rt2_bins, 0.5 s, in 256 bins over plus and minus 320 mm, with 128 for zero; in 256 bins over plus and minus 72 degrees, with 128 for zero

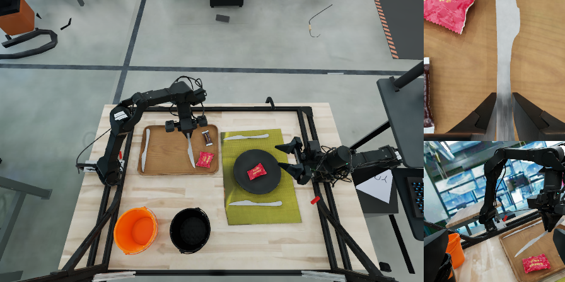R 15 -224 236, 16 98 15, 92 -10 -37, 80. L 191 129 61, -42 -4 -91, -19 98 4, 11. Camera -254 5 919, 44 1 -90, -1 -100 -2

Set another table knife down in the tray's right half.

0 128 128 128 128 128 128 0 128 137 120 121 137 110 255
